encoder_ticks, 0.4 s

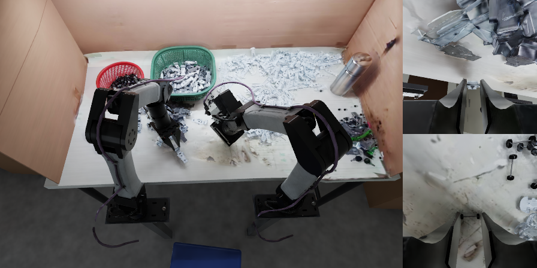R joints 34 94 48 -23 -2 -8, 250 -74 16, 27 22 -94, 67 -74 2, 28. L joints -14 107 65 -60 12 -47, 226 127 37, -24 -15 -96, 56 -83 -1, 18. Camera -170 23 858, 47 0 -88, -3 -100 -2
2438,3118,2592,1781,2023,1959,28,1888,3265,2787,1368,2183,1516,18

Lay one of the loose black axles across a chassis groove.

2448,3072,2635,1696,2030,1974,13,1888,3265,2787,1368,2183,1516,3
